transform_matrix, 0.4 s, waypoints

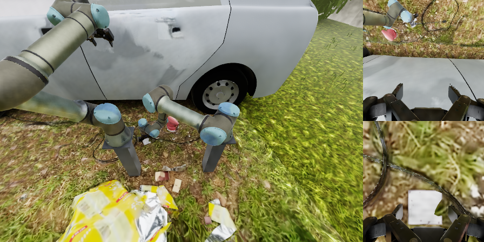R 302 249 16, 9 5 -99, 41 -91 -1, 88. L 377 376 900, 45 0 -89, 0 100 0, 88. Camera -562 -7 1248, 67 -7 -74, -7 -100 3
right matrix: 0.908 0.410 0.090 0.302 0.407 -0.912 0.047 0.249 0.102 -0.006 -0.995 0.016; gripper: 0.088
left matrix: -0.892 0.000 0.451 0.377 0.001 1.000 0.004 0.376 -0.451 0.004 -0.892 0.900; gripper: 0.088

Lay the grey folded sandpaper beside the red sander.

right matrix: 0.908 0.410 0.089 0.302 0.407 -0.912 0.046 0.249 0.100 -0.006 -0.995 0.005
